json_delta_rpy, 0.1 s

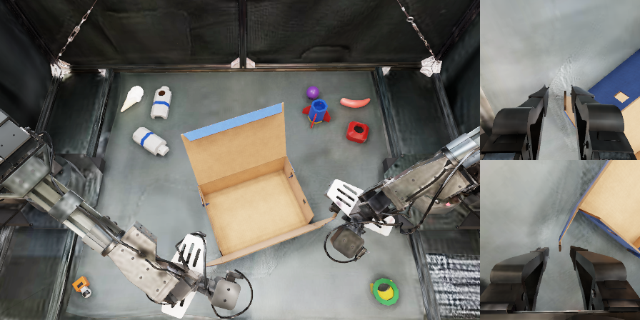R -69 -231 75, 12 20 -97, 54 81 23, 24. L -196 105 72, 22 -8 -97, 93 -29 23, 23. Camera -295 -15 828, 43 2 -90, 1 -100 -2

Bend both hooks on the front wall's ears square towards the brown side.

{"right": {"position": {"x": -0.1, "y": 0.6, "z": -0.8}, "grip": 0.39}, "left": {"position": {"x": 0.4, "y": 0.1, "z": -0.7}, "grip": 0.36}}
